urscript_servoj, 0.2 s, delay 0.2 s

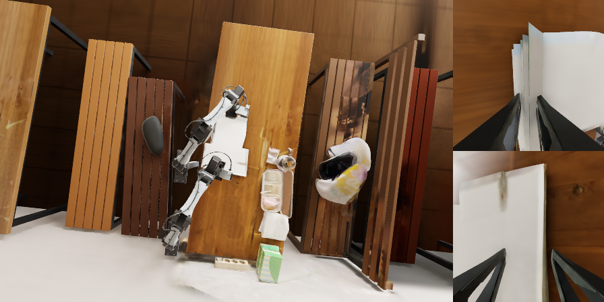R joints 67 139 118 -50 20 72, 266 249 36, 44 14 -89, -9 -97 -20, 71. L joints 57 146 129 -81 19 62, 297 586 23, 21 -28 -94, -9 -96 27, 26. Camera 278 317 1444, 0 3 -100, 99 11 0
servoj([1.1707, 2.4289, 2.0603, -0.8704, 0.3526, 1.2509]) # right
rq_move(70) # right
servoj([0.9936, 2.5403, 2.2602, -1.4209, 0.3349, 1.0795]) # left
rq_move(188) # left

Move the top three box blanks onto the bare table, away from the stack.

servoj([1.1738, 2.4458, 2.0377, -0.8430, 0.3580, 1.2530]) # right
rq_move(73) # right
servoj([0.9835, 2.4864, 2.1681, -1.3363, 0.3258, 1.0670]) # left
